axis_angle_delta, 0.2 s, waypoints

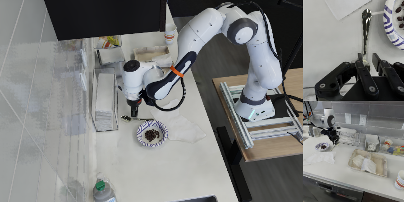R 637 44 217, 0 -1 -100, 15 99 -1, 27. Camera 651 839 1284, -8 -63 -77, -99 12 0

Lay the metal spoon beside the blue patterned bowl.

position: -0.2 0.2 0.1; rotation: 0.97 -0.23 -0.03 0.6; gripper: 2.8
